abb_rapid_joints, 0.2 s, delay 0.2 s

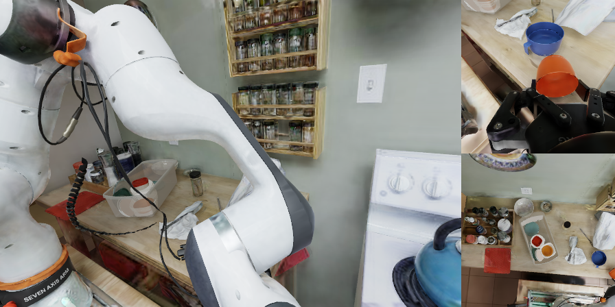R joints -41 30 -37 -128 59 98 16, 245 -345 51, 56 57 -60, 70 -72 -2, 72. Camera -77 -593 508, 78 52 -35, 52 -85 -10
MoveAbsJ [-40.7,30.1,-36.8,-127.7,59.0,98.1,16.4], vmax, fine, tool0;
g_MoveTo 72.3;

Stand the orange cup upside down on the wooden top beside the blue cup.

MoveAbsJ [-45.8,35.1,-34.0,-122.9,61.4,90.3,13.7], vmax, fine, tool0;
g_MoveTo 32.0;
